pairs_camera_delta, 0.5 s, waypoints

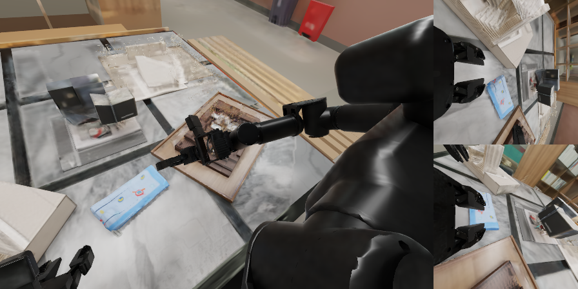R -201 81 716, -85 32 42, 42 -6 90, 39. L -377 287 482, -42 -8 90, 88 -28 38, 39. Camera 732, 13 -64 -75

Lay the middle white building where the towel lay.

R: position x=+0 y=+0 z=+0 rotation rx=+0.0 ry=+0.0 rz=+0.1 grip=+1 | L: position x=+60 y=+18 z=-27 rotation rx=-6.9 ry=+13.5 rz=+15.3 grip=+1
